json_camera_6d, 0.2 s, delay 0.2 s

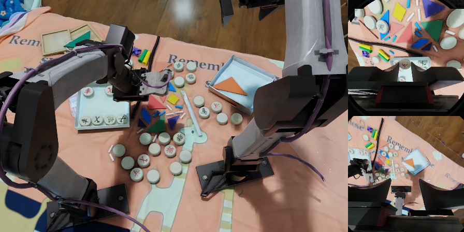R 154 -226 555, -10 0 100, 98 -20 9, 87. L -130 -66 749, 30 25 92, -7 97 -24, 35. Camera 716, 0 -44 -90
{"right": {"position": [0.154, -0.226, 0.555], "rotation": [-0.198, -0.980, -0.023, 0.975, -0.200, 0.093], "gripper": 0.087}, "left": {"position": [-0.130, -0.066, 0.749], "rotation": [0.950, -0.011, -0.311, -0.068, 0.968, -0.243], "gripper": 0.035}}

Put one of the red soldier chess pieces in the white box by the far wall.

{"right": {"position": [0.154, -0.226, 0.555], "rotation": [-0.198, -0.980, -0.024, 0.975, -0.200, 0.094], "gripper": 0.087}, "left": {"position": [-0.194, -0.084, 0.751], "rotation": [0.963, -0.034, -0.268, -0.009, 0.988, -0.157], "gripper": 0.000}}
